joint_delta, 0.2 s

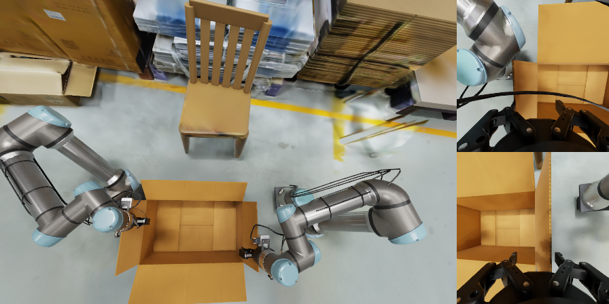R joints 197 -110 117 -105 -93 -70, -225 -214 382, 1 14 -99, -4 -99 -14, 87. L joints -47 -134 126 -85 -98 45, -85 328 381, -13 7 -99, -4 -100 -7, 88. Camera 3 -4 1330, 25 -12 -96, -3 -99 11

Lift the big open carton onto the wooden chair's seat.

R496505493510503497501 L488521487516516489500
